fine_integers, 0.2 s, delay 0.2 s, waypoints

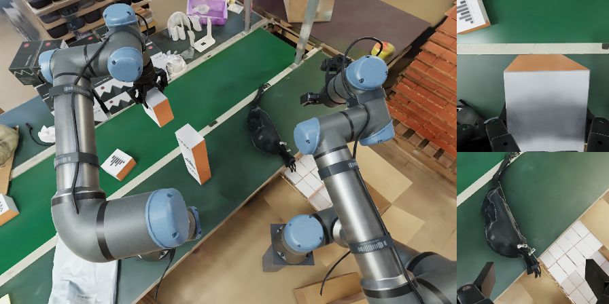R 379 -330 430, 47 2 -88, 2 -100 -1, 88. L 403 235 423, 0 0 -100, 69 -72 0, 63. Camera -190 -45 1094, 50 2 -87, 1 -100 -2
37904,-33044,43012,-30291,-195,-7607,8758,40321,23519,42303,-29118,-11711,25,6305

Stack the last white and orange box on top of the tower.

37904,-33044,43017,-30291,-195,-7608,8760,33088,13810,46069,-29185,-11570,-14,2252
